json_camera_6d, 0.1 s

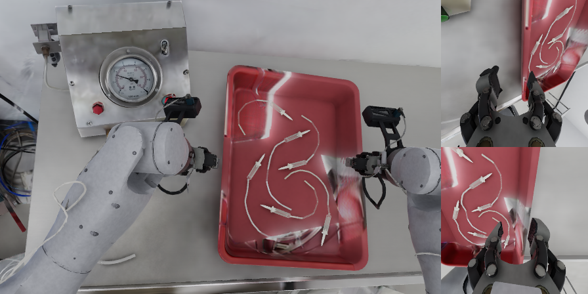R 324 37 832, -16 -3 99, 99 6 16, 55. L -39 33 769, 29 13 95, 96 1 -29, 55. Camera 862, 17 -28 -95
{"right": {"position": [0.324, 0.037, 0.832], "rotation": [0.065, -0.998, -0.019, 0.985, 0.061, 0.160], "gripper": 0.055}, "left": {"position": [-0.039, 0.033, 0.769], "rotation": [0.046, -0.992, 0.120, 0.957, 0.009, -0.290], "gripper": 0.055}}

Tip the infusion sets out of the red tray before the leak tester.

{"right": {"position": [0.349, 0.034, 0.842], "rotation": [0.076, -0.993, 0.087, 0.989, 0.086, 0.117], "gripper": 0.054}, "left": {"position": [-0.011, 0.033, 0.784], "rotation": [0.028, -0.984, 0.178, 0.958, -0.025, -0.286], "gripper": 0.054}}
